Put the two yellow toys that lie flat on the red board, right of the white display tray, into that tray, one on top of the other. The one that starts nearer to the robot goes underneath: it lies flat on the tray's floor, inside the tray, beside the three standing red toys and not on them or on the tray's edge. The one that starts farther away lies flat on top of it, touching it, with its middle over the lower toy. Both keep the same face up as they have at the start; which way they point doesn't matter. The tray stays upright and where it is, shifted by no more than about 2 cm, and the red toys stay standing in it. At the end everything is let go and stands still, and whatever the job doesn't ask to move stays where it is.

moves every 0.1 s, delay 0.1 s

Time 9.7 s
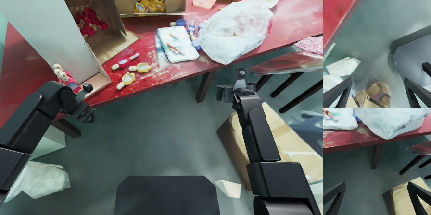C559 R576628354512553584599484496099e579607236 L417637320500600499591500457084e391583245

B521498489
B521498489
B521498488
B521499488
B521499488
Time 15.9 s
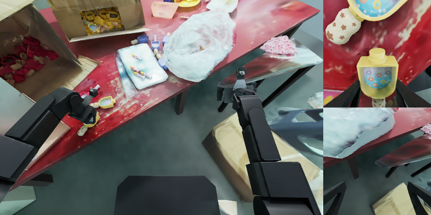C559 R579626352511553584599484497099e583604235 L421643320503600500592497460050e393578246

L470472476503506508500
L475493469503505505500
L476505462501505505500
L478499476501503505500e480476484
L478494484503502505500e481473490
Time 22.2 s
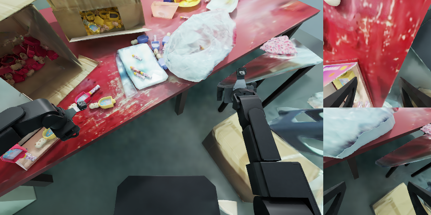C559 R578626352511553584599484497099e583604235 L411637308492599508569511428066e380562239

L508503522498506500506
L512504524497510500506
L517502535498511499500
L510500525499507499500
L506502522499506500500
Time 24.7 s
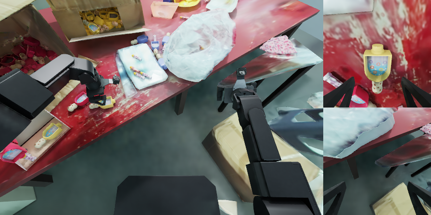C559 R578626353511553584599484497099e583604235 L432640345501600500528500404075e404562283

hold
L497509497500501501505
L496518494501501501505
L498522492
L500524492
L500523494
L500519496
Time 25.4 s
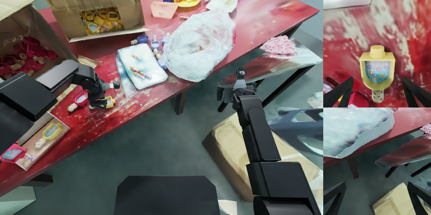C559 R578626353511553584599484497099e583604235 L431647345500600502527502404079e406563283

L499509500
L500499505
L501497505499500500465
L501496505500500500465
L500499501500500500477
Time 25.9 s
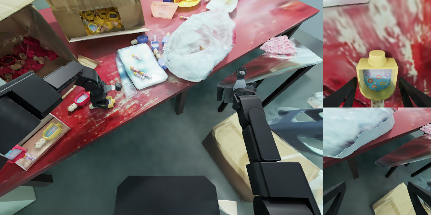C559 R578626353511553584599484497099e583604235 L431649345500600500527500404050e408563285

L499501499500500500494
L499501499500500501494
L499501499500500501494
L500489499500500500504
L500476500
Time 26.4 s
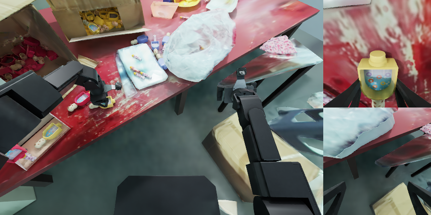C559 R578626353511553584599484497099e583604235 L430649345497600499527500404050e407563284

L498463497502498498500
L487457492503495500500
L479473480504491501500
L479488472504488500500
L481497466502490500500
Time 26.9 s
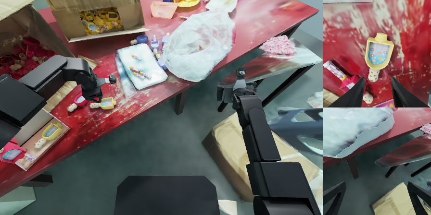C559 R578626353511553584599484497099e583604235 L427636339497600501538502408043e398563276

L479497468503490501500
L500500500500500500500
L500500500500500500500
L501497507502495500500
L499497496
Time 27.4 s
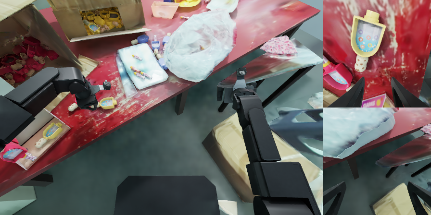C559 R579626352511553584599484497099e583604235 L425637333495600503544504410043e393565268

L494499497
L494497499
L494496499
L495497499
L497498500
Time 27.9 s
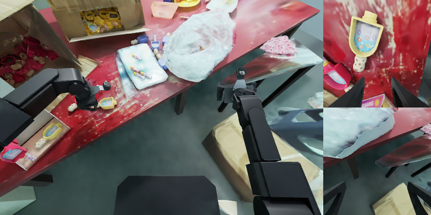C559 R578626353511553584599484497099e583604235 L424637332495600502545504411043e393565267

hold
hold
L506501507500506499513
L512501514499511499513
L516502525499514500524
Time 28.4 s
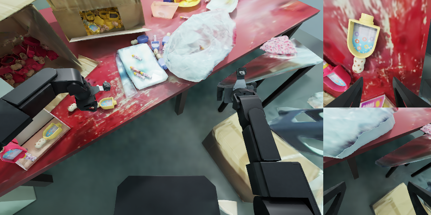C559 R578626353511553584599484497099e583604235 L424637333497600502538503408054e394564270

L527503530499517498517
L525511524498515498519
L517518518497511500511
L507524508497505501507
L505525503
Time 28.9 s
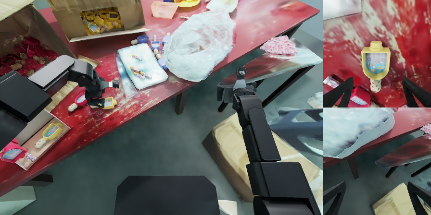C559 R578626352511553584599484497099e583604235 L433642344502600501517501401079e403562282

L502523500
L504521500
L505513501
L505505501
L505501503
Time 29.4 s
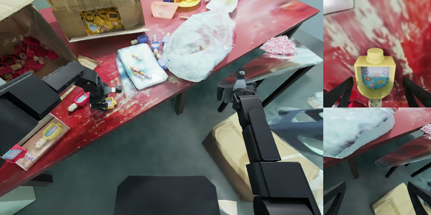C559 R578626353511553584599484497099e583604235 L432649343501600500517500402079e407563285

L505500503
L505500503500502501464
L505500503500502501464
L505500503500501501477
L503500501500501501495
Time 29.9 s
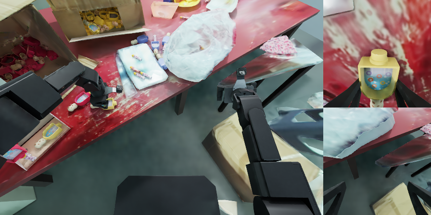C559 R578626353511553584599484497099e583604235 L433649344501600500516500401050e408563285

L500500500500500501494
L500500500500500500494
L501487500500500500504
L500473500
L497461494503496498500
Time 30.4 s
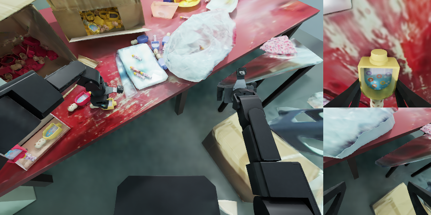C559 R578626353511553584599484497099e583604235 L435646343498600498516498401050e406563283

L483457487504492499500
L473476473504489501500
L476493468503487501500
L483499467502489499500
L481497470503488500500
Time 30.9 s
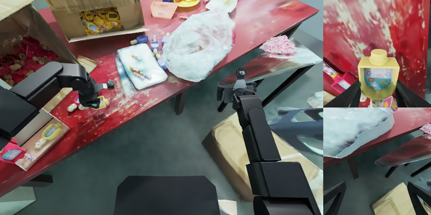C559 R578626353511553584599484497099e583604235 L426637333496600502535503406050e394564269

L477494471504486501500
L477496470503488501500
L478497469502488501500
L478495470503487501500
L479495470503488501500
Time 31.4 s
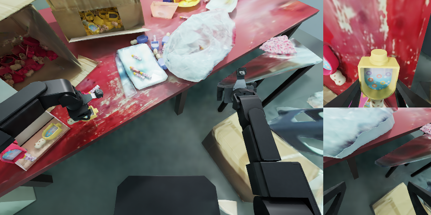C559 R578626352511553584599484497099e583604235 L417637319493600506556509418050e385564252

L478496469502488501500
L479495470503487500500e482482470
L478495471502488501500e483480473
L478494472501491503500
L485496477502491501500
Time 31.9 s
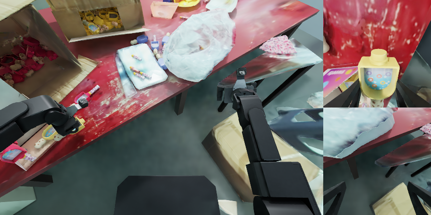C559 R578626352511553584599484497099e583604235 L407638305488599508573514433050e378559239

L487495481502493500500
L487494485501494500500
L488493489501494501500
L492494493501497501500
L493495493501498500500
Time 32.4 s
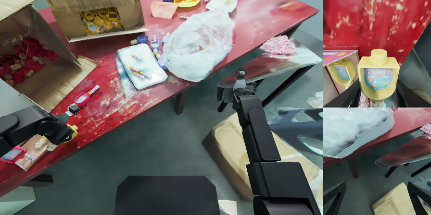C559 R578626352511553584599484497099e583604235 L404638298487599508579515440050e376556233

L492494494501497500500
L490494492500496501500
L491494494501496501500
L492494494501497501500
L492494494501498501500
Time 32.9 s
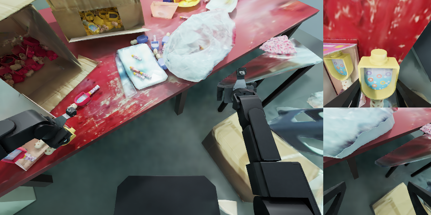C559 R578626352511553584599484497099e583604235 L402638296486599508582516445050e375555231

L493494497
L494494498
L495493500
L495493500
L495494500
L495494500
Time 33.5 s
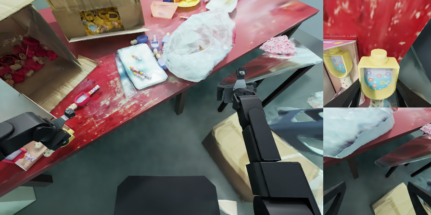C559 R578626352511553584599484497099e583604235 L401638295486599509582517445050e374554230

L496495500
L499498500
hold
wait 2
L490500505499499499500
L481501510
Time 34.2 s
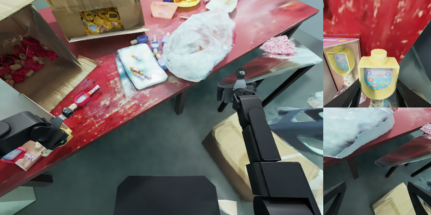C559 R578626352511553584599484497099e583604235 L401637294488599508582515445050e374552230

L468501516
L465499520501497502500
L468500518500497501500
L472501517
L473501517
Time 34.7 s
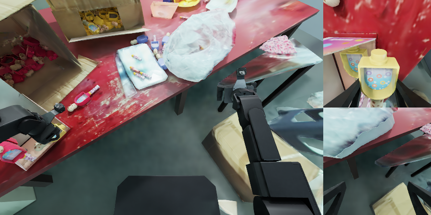C559 R578626352511553584599484497099e583604235 L389637301487599508583515446050e374551233

L475503515
L482508511
L489514505
L499514500
L505511499
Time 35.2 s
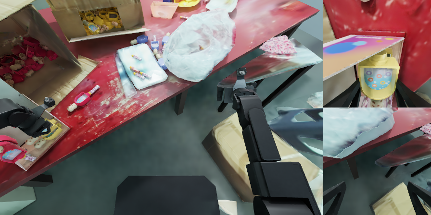C559 R578626352511553584599484497099e583604235 L380638306486599508584516448050e374551235

L506506501
L505506501
L505506501500501500514
L505506501500501500513
L505505500499501500510
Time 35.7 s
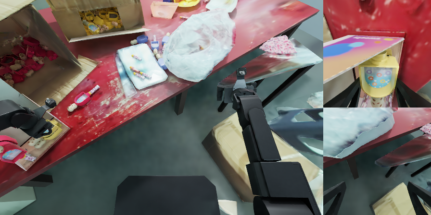C559 R578626352511553584599484497099e583604235 L381639306486599508583516447060e374552236

L502502500
hold
hold
L501490499
L502480498
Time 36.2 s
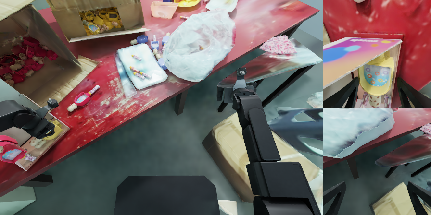C559 R578626352511553584599484497099e583604235 L381640305486599507583516447061e374551236

L510472495
L510466492
L520475485
L529484483
L534490479
